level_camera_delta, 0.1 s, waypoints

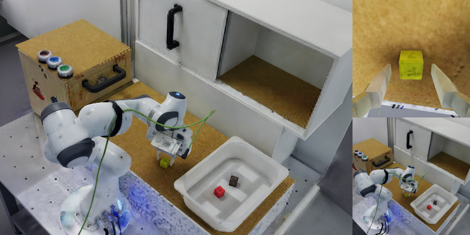R 33 1265 1134, -9 98 -16, 88 1 -47, 59. Camera 1300, 4 67 74, 100 -6 0

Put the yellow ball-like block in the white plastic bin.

R500509499500501499496
